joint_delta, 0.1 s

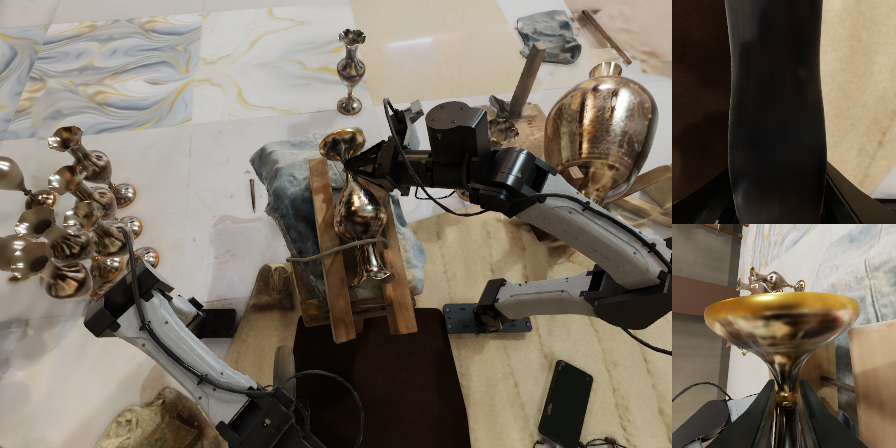R joints 57 67 79 -35 -10 67, 177 -28 389, 36 85 -39, 16 -46 -87, 15. L joints -130 100 83 -74 0 46, -205 107 127, 1 1 -100, -6 100 1, 43. Camera -197 7 886, 47 0 -88, -2 -100 -1

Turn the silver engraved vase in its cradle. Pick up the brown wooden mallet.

R499501503518499504485 L500500500501500500457
